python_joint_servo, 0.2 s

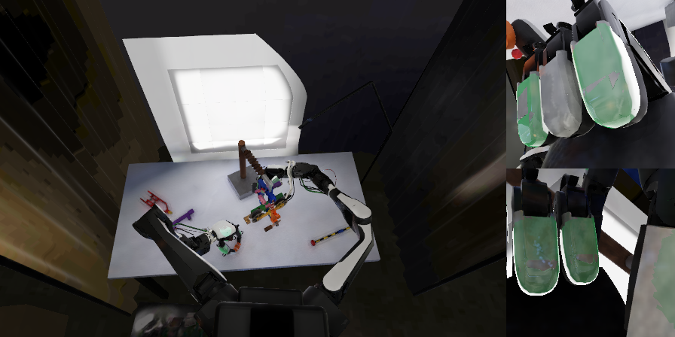R joints -16 -85 101 65 -34 -67, 464 28 183, -44 88 15, -76 -46 46, 17, tips 45 98 72, 49 54 77, 24 79 11, 36 79 -5, 51 78 -21. L joints 77 -56 49 0 -58 48, 253 135 32, -33 -69 -64, 90 -44 0, 36, tips 20 -107 68, 22 -43 71, 16 -78 7, 32 -76 -5, 50 -74 -17. Camera -192 45 1306, 56 2 -83, 3 -100 0
right.servo_j([-0.285, -1.477, 1.756, 1.129, -0.589, -1.177])
right.gripper.move(0.017)
right.move_thumb(0.045, 0.098, 0.072)
right.move_index(0.049, 0.054, 0.077)
right.move_middle(0.024, 0.079, 0.011)
right.move_ring(0.036, 0.079, -0.005)
right.move_little(0.051, 0.078, -0.021)
left.servo_j([1.336, -0.985, 0.853, -0.003, -1.021, 0.843])
left.gripper.move(0.036)
left.move_thumb(0.020, -0.107, 0.068)
left.move_index(0.022, -0.043, 0.071)
left.move_middle(0.016, -0.078, 0.007)
left.move_ring(0.032, -0.076, -0.005)
left.move_little(0.050, -0.074, -0.017)

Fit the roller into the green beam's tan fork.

right.gripper.move(0.000)
left.servo_j([1.330, -0.954, 0.837, 0.008, -1.018, 0.826])
left.gripper.move(0.017)
